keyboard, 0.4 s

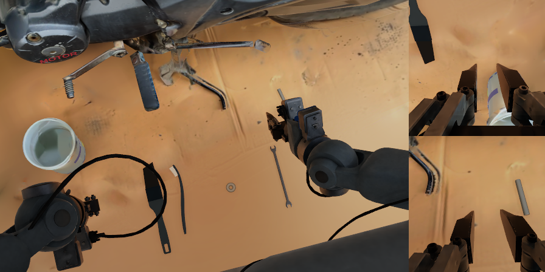R 173 1149 328, -25 78 57, 95 8 31, 29. L -258 1053 90, -4 99 17, -97 0 -23, 21. Camera 1226, 0 97 23, 100 0 0

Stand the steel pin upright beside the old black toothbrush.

R> d34 f16 w31 i14 q3 j1
